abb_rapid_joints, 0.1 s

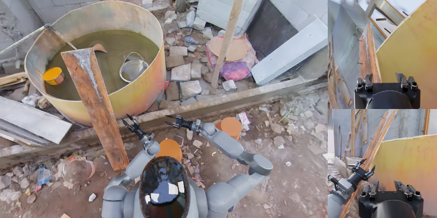R joints -5 35 -46 94 62 13 -31, 519 1 503, 31 95 -5, 95 -31 5, 42. L joints 48 -74 9 -87 9 30 -87, 526 282 516, 60 66 44, 78 -35 -52, 61. Camera -1 -1 1568, 49 1 -87, 1 -100 -1
T_ROB_R: MoveAbsJ [-5.1,34.5,-46.2,94.2,62.4,13.2,-31.1], vmax, fine, tool0;
T_ROB_R: g_MoveTo 41.7;
T_ROB_L: MoveAbsJ [48.4,-73.5,8.9,-87.4,8.7,30.3,-86.6], vmax, fine, tool0;
T_ROB_L: g_MoveTo 61.4;

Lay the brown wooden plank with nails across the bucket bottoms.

T_ROB_R: MoveAbsJ [-6.4,39.8,-40.9,97.4,69.9,5.0,-28.2], vmax, fine, tool0;
T_ROB_R: g_MoveTo 52.1;
T_ROB_L: MoveAbsJ [43.9,-76.8,2.3,-79.3,13.2,26.2,-87.7], vmax, fine, tool0;
T_ROB_L: g_MoveTo 69.5;
